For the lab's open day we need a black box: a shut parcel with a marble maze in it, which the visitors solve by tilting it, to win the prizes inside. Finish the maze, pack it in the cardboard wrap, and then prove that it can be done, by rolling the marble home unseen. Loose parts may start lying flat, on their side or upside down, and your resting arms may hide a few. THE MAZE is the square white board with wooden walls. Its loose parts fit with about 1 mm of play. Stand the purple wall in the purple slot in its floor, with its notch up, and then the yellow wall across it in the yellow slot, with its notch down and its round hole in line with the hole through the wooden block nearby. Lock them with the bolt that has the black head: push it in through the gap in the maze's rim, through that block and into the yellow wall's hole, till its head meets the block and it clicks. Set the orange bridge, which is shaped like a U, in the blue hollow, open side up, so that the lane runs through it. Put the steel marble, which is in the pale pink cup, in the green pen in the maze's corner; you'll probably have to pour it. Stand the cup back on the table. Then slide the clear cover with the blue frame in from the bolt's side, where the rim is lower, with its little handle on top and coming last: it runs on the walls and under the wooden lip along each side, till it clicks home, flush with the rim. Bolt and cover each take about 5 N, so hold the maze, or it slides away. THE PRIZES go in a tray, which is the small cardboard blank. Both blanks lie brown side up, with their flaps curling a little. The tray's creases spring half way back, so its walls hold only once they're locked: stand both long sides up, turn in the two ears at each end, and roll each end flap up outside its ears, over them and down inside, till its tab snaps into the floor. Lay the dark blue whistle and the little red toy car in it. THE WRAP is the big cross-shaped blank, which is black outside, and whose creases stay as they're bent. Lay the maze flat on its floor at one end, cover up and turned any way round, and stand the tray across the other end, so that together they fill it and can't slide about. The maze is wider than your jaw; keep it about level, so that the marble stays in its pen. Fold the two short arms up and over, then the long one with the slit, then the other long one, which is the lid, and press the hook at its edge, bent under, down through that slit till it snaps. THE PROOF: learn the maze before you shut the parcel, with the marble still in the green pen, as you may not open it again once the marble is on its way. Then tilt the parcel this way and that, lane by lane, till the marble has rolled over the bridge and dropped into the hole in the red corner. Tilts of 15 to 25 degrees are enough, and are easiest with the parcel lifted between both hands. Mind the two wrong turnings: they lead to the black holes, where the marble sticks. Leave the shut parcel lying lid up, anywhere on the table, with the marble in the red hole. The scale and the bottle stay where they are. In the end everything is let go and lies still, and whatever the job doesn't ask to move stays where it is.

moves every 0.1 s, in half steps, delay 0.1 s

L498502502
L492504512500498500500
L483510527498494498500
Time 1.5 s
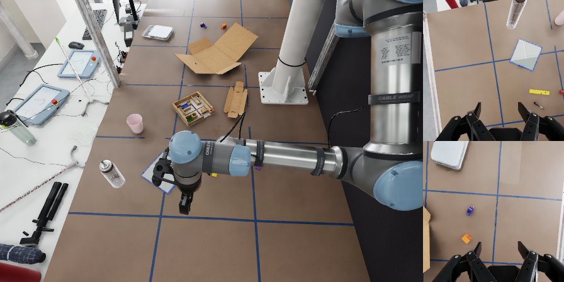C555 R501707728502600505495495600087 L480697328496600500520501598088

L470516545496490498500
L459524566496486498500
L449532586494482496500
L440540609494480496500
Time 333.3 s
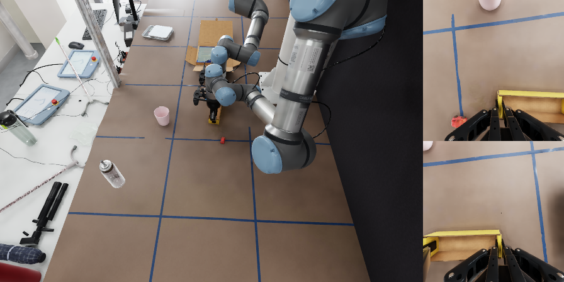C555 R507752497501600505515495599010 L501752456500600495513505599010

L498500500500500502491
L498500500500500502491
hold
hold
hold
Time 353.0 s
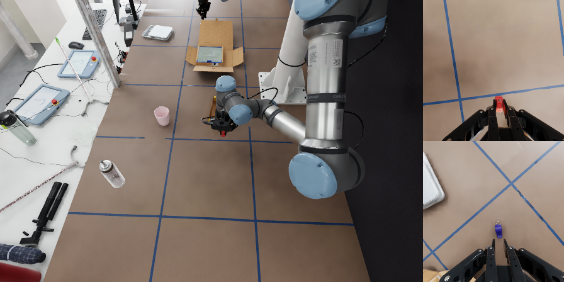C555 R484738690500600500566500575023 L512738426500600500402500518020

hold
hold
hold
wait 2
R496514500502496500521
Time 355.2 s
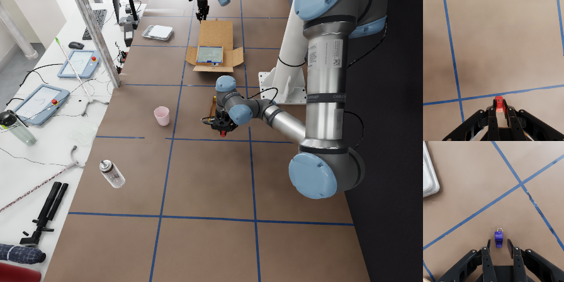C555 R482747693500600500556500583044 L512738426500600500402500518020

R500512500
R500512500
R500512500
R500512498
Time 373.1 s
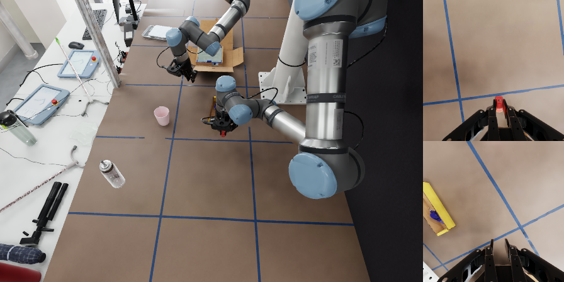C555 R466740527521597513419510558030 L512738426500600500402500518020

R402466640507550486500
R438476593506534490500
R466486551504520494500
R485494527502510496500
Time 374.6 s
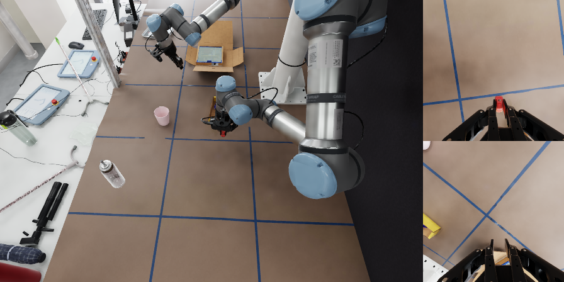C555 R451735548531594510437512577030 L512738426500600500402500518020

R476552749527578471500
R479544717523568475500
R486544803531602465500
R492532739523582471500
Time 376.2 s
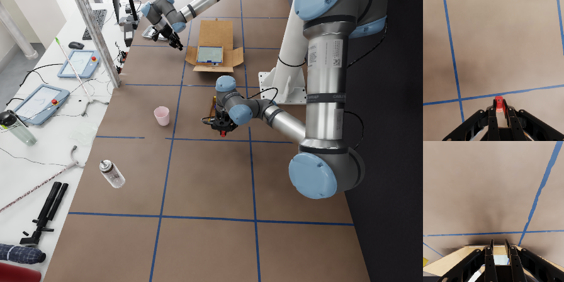C555 R448744609557582497507500600030 L512738426500600500402500518020

R500498494
R500498496
hold
hold
hold
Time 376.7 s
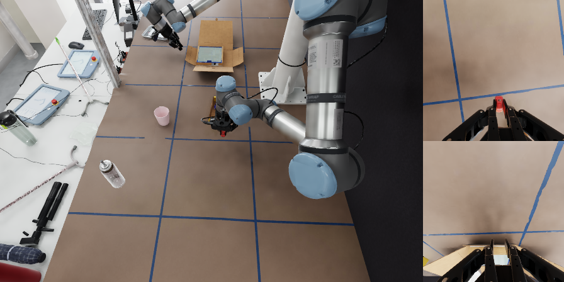C555 R448744608557582497506500600030 L512738426500600500402500518020

L498500502500502500490
L496502506500508500490
L493504516500518500490
L489506526500530500490
L485510537500542500490
L484512549500554500490
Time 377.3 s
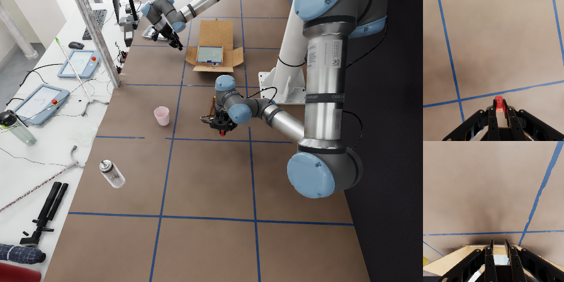C555 R448744608557582497506500600030 L511738428500600500403500524020

L480514559500564500490
L479514569500574500490
L477516577500582500490
L477514583500588500490
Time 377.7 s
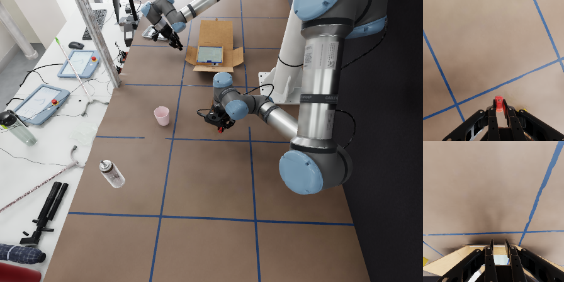C555 R448744608557582497506500600030 L509740435500600500412500548020

L478514587500592500490
L478512591498596500490
L478510595498598500490
L480508595498598500490
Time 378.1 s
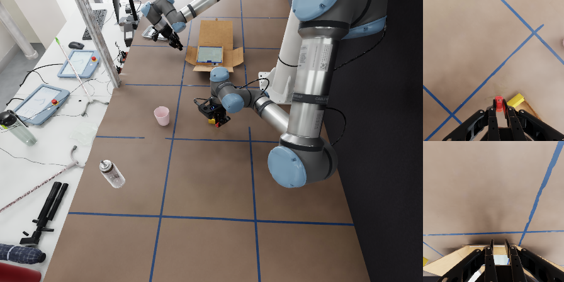C555 R448744608557582497506500600030 L506742445500600500436500577020

L482506595500594500490
L484504591500590500490
L486502587500586500490
L487500581500580500490
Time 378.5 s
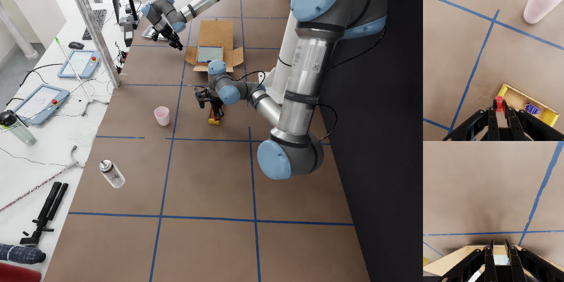C555 R448744608557582497506500600030 L504742456500600500471500596020

L489500573500572500490
L491498562500560500490
L494498550500548500490
L495500536500534500490
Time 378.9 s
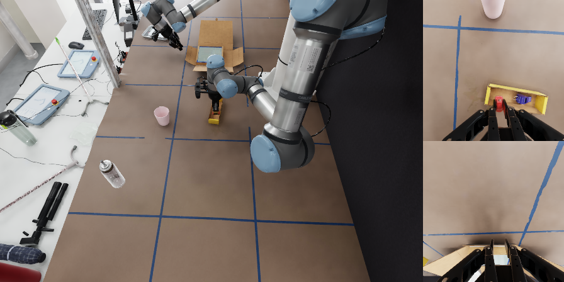C555 R448744608557582497506500600030 L502742465500600500501500600020

L497500524500522500490
L499500514500514500490
L500500508500508500490
hold
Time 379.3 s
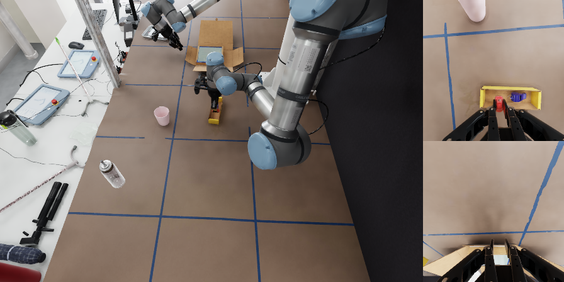C555 R448744608557582497506500600030 L502742468500600500513500599020

hold
hold
hold
hold
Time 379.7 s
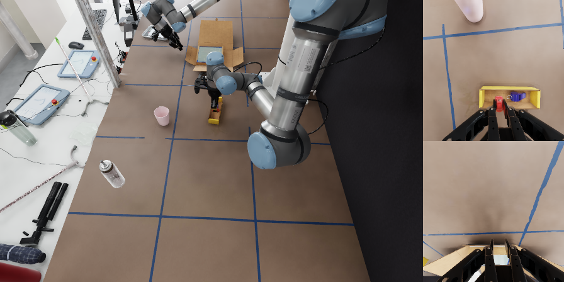C555 R448744608557582497506500600030 L502742469500600500514500599020

hold
L500508498
L500516498500502500490
L500522500
L500524500500504500490
L500524500
L500524500
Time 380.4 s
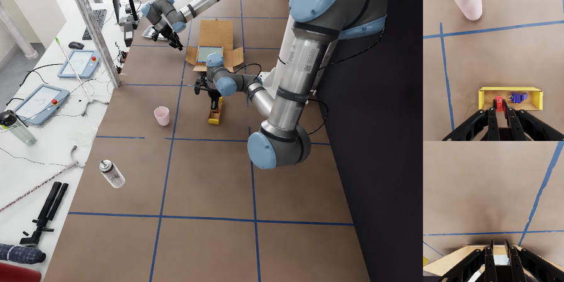C555 R448744608557582497506500600030 L502744469500600500515500599020

L498522500
L498520502
L498518502
L500516502
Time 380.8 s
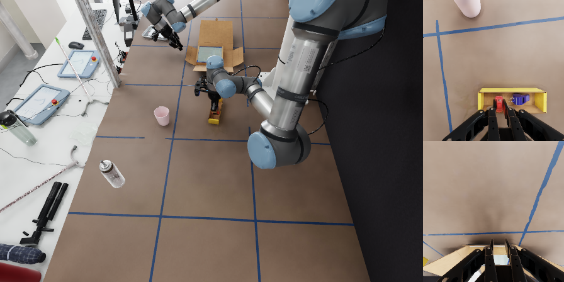C555 R448744608557582497506500600030 L502747469500600500516500599020

L500514500
L500512500
L500510500
L500510500
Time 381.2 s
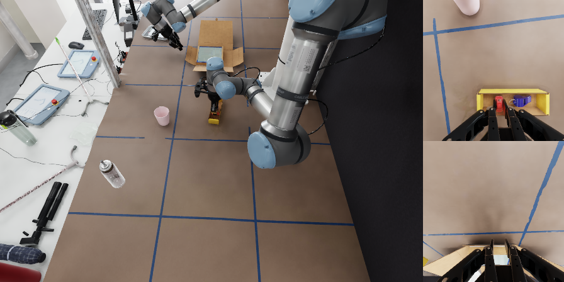C555 R448744608557582497506500600030 L502749469500600500516500599020

L500508500
L500508500
L500508502
L500508502
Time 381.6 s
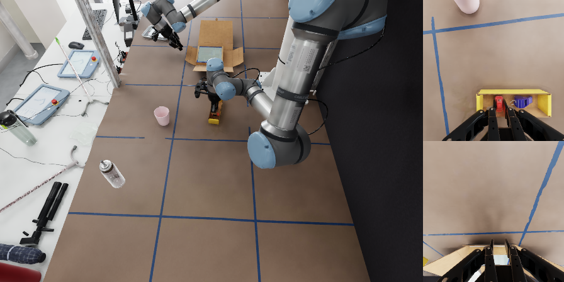C555 R448744608557582497506500600030 L502750469500600500516500599020

L500508502
L500508502
L500508500
L500508500
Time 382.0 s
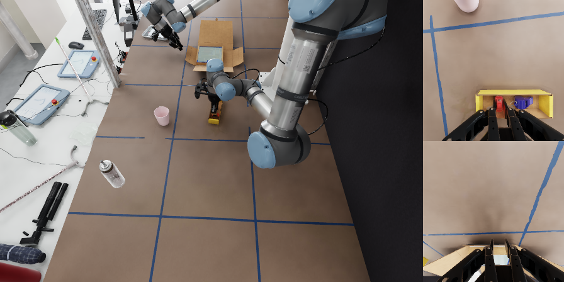C555 R448744608557582497506500600030 L502751469500600500516500599020

L498508500
L498508500
L498506500
L500504502
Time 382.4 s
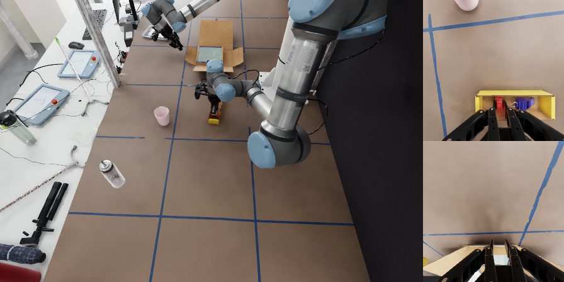C555 R448744608557582497506500600030 L502752469500600500516500599020

hold
hold
hold
hold
L500500500500500500514
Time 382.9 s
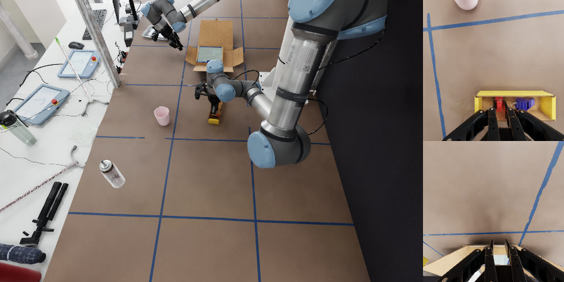C555 R448744608557582497506500600030 L502752469500600500516500599020

L500500500500500500509
L500500500500500500509
L500500500500500500509
L500500500500500500509
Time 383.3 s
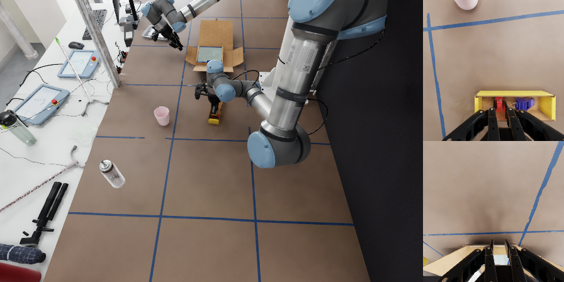C555 R448744608557582497506500600030 L502752469500600500516500599026

hold
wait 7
L500488500
L500476500
L500464500
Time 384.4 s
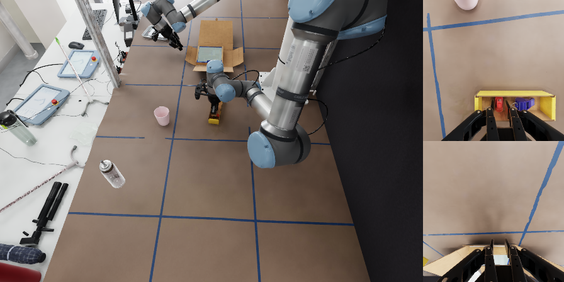C555 R448744608557582497506500600030 L502752469500600500516500599029

L498454500
L498450498
L498448496
L498450496
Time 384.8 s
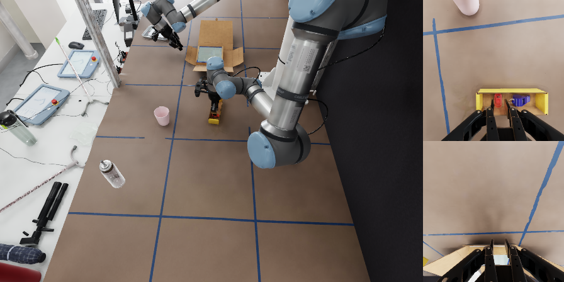C555 R448744608557582497506500600030 L502748469500600500516500599029

L498462496
L498474498
L498484498
L498490498
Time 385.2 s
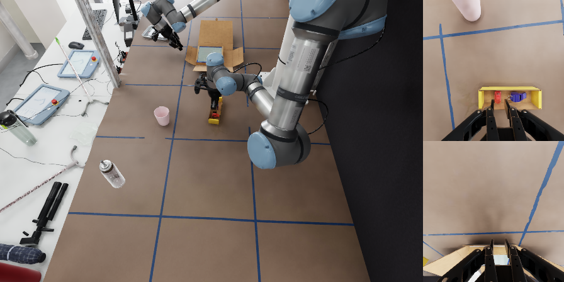C555 R448744608557582497506500600030 L502743469500600500516500599029

L498494498
L498496498
hold
hold
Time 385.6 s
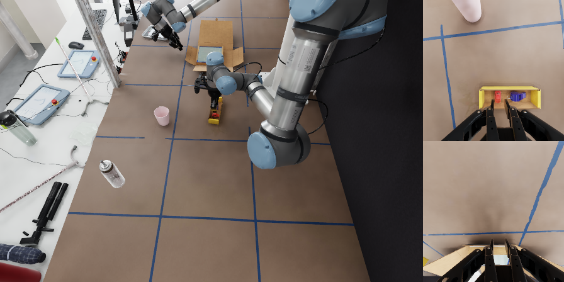C555 R448744608557582497506500600030 L502742469500600500516500599029

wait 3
L497502474
L489504428
L484502407
L487502416
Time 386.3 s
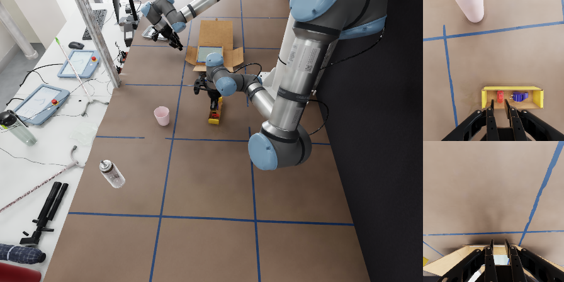C555 R448744608557582497506500600030 L502742465500600500516500599029

L490500440
L495500466
L497500484
L500500494
